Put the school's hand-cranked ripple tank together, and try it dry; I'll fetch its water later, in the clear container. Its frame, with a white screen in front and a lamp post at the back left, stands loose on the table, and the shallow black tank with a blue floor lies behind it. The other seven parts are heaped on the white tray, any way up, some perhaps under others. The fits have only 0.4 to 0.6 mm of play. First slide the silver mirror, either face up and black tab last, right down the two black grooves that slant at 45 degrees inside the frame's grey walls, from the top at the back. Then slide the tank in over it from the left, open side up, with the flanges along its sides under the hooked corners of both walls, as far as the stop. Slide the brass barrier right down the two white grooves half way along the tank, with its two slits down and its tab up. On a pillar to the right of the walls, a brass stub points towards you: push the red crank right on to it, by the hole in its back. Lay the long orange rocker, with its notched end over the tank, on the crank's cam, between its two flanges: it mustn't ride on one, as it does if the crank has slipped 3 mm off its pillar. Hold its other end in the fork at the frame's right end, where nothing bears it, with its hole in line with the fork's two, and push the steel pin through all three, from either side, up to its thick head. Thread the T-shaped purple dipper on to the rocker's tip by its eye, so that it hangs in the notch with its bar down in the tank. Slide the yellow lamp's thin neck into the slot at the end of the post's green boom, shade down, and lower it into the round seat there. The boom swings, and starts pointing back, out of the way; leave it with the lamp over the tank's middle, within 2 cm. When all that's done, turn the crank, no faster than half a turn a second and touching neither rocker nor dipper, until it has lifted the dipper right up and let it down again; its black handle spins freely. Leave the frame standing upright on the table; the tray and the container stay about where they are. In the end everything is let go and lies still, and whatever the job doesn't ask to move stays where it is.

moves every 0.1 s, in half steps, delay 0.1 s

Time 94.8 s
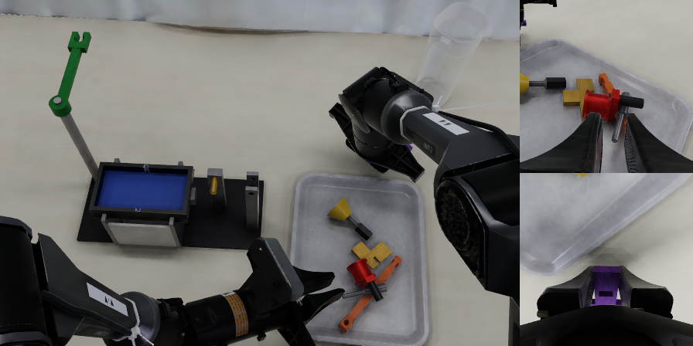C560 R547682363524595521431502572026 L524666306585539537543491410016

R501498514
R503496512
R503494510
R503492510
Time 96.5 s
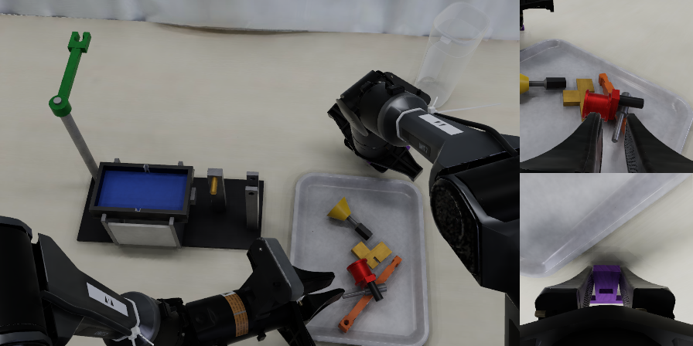C560 R547683365525594523430501571032 L524666306585539537543491410016

hold
hold
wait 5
R498486496 L465478515490498503500
R493472492 L430458529480496506500
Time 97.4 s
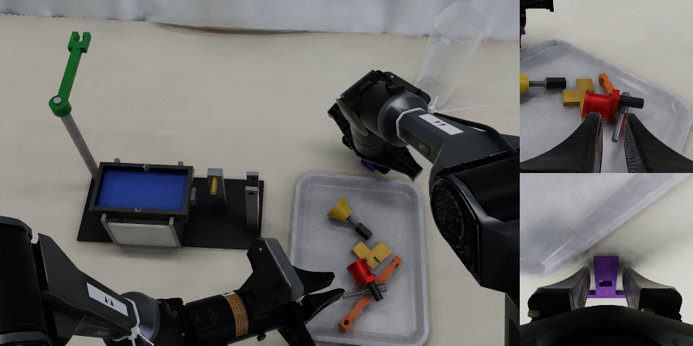C560 R547683365525594523430501571036 L524666306585539537543491410016

R489450489 L400448536477492510500
R489436483 L390448535477490512500
R483446465494486500500 L423470520485494509500
R482462449488470503500 L461488509492496507500
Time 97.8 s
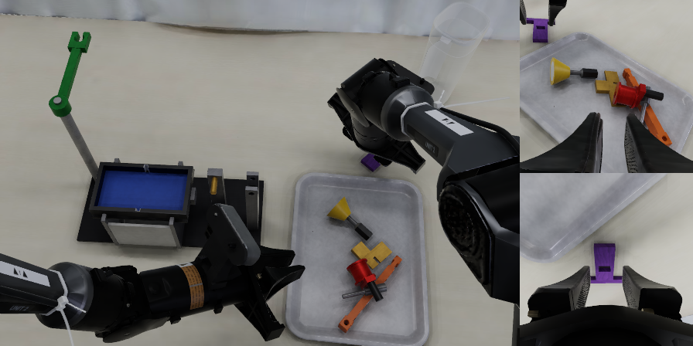C560 R546675364525594525430500571036 L509658312581546535548483414016

R478476419482448503500 L488496501
R474484396478434504500 L494496502
R473484384480426506500 L496494502
R473484382485422507500 L496494502
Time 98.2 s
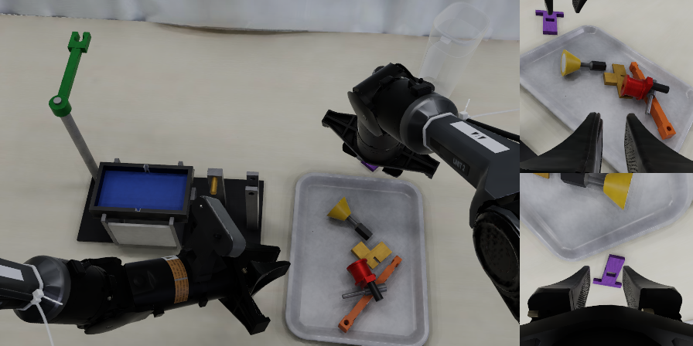C560 R544668352517596522413504550036 L506657312580549535549482415016

R475486378488420507494 L496496502
R478490375490418507494
R482496371494418506495
R484502371499420508500
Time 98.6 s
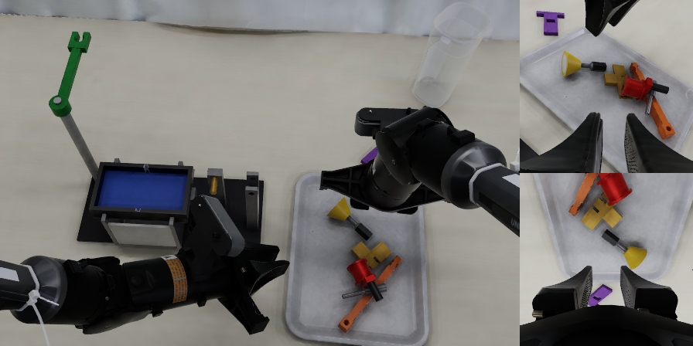C560 R540665333504598520400502507031 L506657312580549535549482415016

R489506384500430506500
R492510402502440506500
R494510428502456504500
R496510446502466504500
